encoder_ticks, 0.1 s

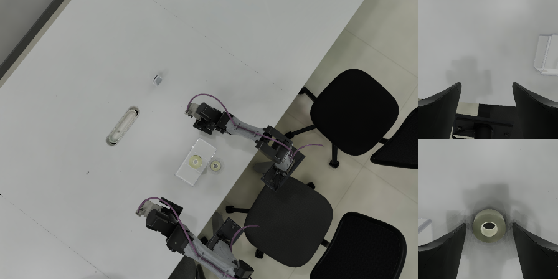R joints 8 111 68 -18 -4 -8, 416 -157 23, 47 15 -87, 31 -95 1, 69. L joints 7 72 67 -56 -2 -3, 272 264 188, 48 9 -87, 18 -98 0, 75. Camera 261 7 1466, 6 -7 -100, -76 -65 0
2144,3312,2826,1838,1998,1957,69,2122,2867,2813,1408,2029,2011,75

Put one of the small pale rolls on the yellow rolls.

2144,3314,2824,1839,1998,1958,68,2122,2867,2813,1408,2029,2011,76
